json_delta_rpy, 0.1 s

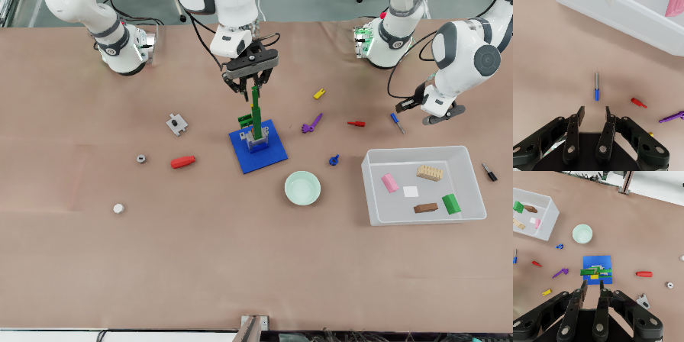R 373 7 299, 24 8 -97, 34 -94 0, 27. L 293 530 88, -24 -10 -96, 39 -92 0, 45. Camera 871 50 1022, -35 -4 -94, 0 100 -4

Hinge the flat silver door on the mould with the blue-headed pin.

{"left": {"position": {"x": 1.2, "y": 0.4, "z": -9.1}, "rotation": {"roll": 0.0, "pitch": 0.0, "yaw": -0.2}}}
